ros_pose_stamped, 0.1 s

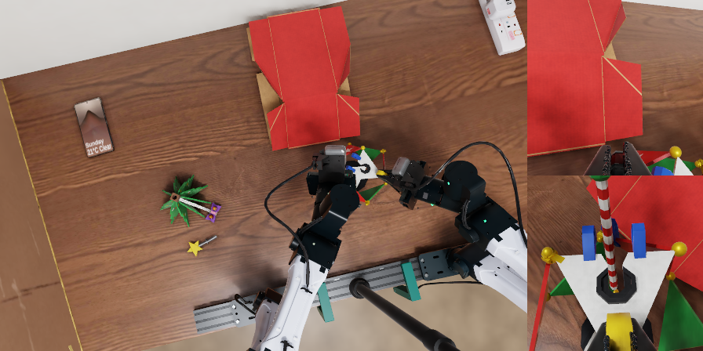R 256 -81 161, 54 66 -53, 77 -63 1, 10. L 318 26 207, 78 -42 -45, -31 -90 30, 8. Camera 209 220 1043, 12 -3 -99, -23 -97 0
right_pose: {position: {x: 0.2561, y: -0.0810, z: 0.1615}, orientation: {x: -0.789, y: -0.375, z: -0.441, w: 0.206}}
right_gripper: {position: 0.0097}
left_pose: {position: {x: 0.3178, y: 0.0258, z: 0.2068}, orientation: {x: 0.851, y: -0.062, z: 0.477, w: 0.213}}
left_gripper: {position: 0.0076}

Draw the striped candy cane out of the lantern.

right_pose: {position: {x: 0.2563, y: -0.0791, z: 0.1702}, orientation: {x: -0.783, y: -0.372, z: -0.451, w: 0.213}}
right_gripper: {position: 0.0000}
left_pose: {position: {x: 0.3232, y: 0.0245, z: 0.2562}, orientation: {x: 0.840, y: -0.071, z: 0.484, w: 0.236}}
left_gripper: {position: 0.0000}
